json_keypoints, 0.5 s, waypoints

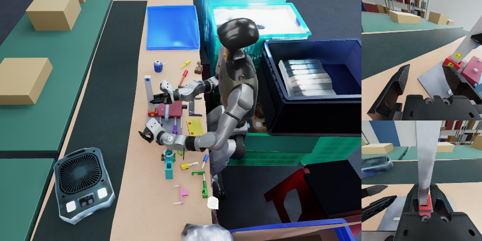R 356 -39 115, 97 -4 -24, -5 -100 -3, 18. L 389 70 60, 67 -69 -27, -68 -72 16, 68. Camera 260 737 948, -3 -61 -79, -100 5 0
{"right": {"points": [239.6, -33.6, 143.6, 356.9, -19.6, 115.4, 355.1, -57.4, 114.4]}, "left": {"points": [308.3, 153.2, 92.9, 358.9, 38.8, 67.1, 418.3, 101.9, 52.9]}}

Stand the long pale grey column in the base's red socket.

{"right": {"points": [238.4, -32.7, 158.7, 354.5, -28.5, 127.0, 353.5, -48.4, 126.8]}, "left": {"points": [308.7, 152.6, 93.1, 359.1, 37.9, 67.3, 418.9, 101.5, 53.0]}}
